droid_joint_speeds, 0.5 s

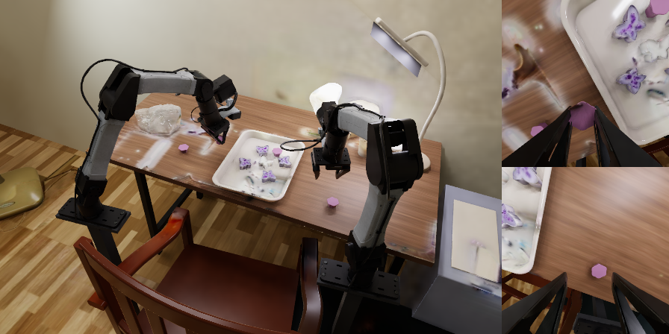R joints 28 90 68 -60 2 10, 271 -265 102, 13 4 -99, 29 -96 0, 61. L joints -37 121 102 -57 -1 -4, 373 120 83, 21 -14 -97, -55 -84 0, 32. Camera -608 -261 872, 72 20 -66, 27 -96 2

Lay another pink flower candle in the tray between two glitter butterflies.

[-0.11, -0.21, -0.27, 0.08, -0.02, -0.07, 0.37, -0.16, 0.43, 0.71, -0.28, -0.06, -0.21, 0.78]
